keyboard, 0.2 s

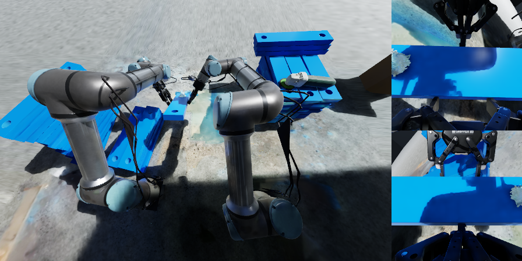R -84 708 547, -54 69 -49, 0 58 81, 0. L -218 712 544, 45 72 -53, 1 -59 -80, 88. Camera 940, -5 91 41, 100 5 0

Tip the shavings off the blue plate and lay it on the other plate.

-
